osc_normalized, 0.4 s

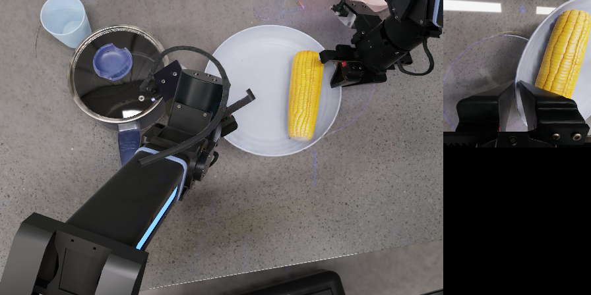R 382 -214 97, -7 43 -90, 12 90 42, 8. L 377 -3 98, 38 -26 -89, -20 91 -35, 10. Camera 174 36 852, 20 -5 -98, -25 -97 0

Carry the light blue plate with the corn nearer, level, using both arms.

[-0.302, 0.012, 0.006, 0.002, -0.006, -0.220, 1.00, -0.128, 0.001, 0.003, 0.004, 0.003, -0.219, 1.00]
